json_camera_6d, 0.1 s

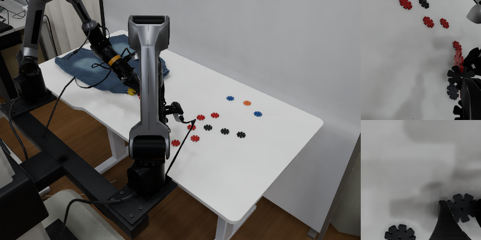R -80 64 1118, 0 75 66, 29 63 -72, 31. L -147 -111 1164, 67 75 -2, -19 14 -97, 2. Camera 794, 0 -76 -66
{"right": {"position": [-0.080, 0.064, 1.118], "rotation": [0.958, -0.191, 0.215, 0.287, 0.629, -0.722], "gripper": 0.031}, "left": {"position": [-0.147, -0.111, 1.164], "rotation": [0.722, -0.651, -0.233, -0.185, 0.143, -0.972], "gripper": 0.002}}

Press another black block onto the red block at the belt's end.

{"right": {"position": [-0.080, 0.064, 1.118], "rotation": [0.958, -0.190, 0.214, 0.287, 0.631, -0.721], "gripper": 0.000}, "left": {"position": [-0.147, -0.111, 1.164], "rotation": [0.724, -0.650, -0.231, -0.183, 0.142, -0.973], "gripper": 0.000}}
